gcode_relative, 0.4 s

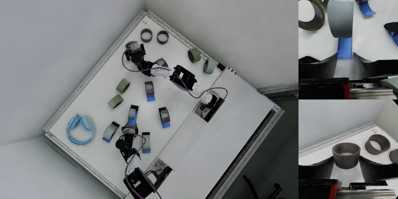R 645 -279 50, 85 -44 -29, -46 -89 -1, 82. L 325 133 23, 48 -78 -40, -85 -52 0, 55. Camera 292 -6 1184, 4 -6 -100, -78 -62 1

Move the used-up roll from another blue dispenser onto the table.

T1 G91 G1 X-1.9 Y0.7 Z-2.7 A0.0 B0.0 C0.0 S81.1
T2 G91 G1 X0.0 Y0.0 Z0.0 A0.0 B0.0 C0.0 S29.6
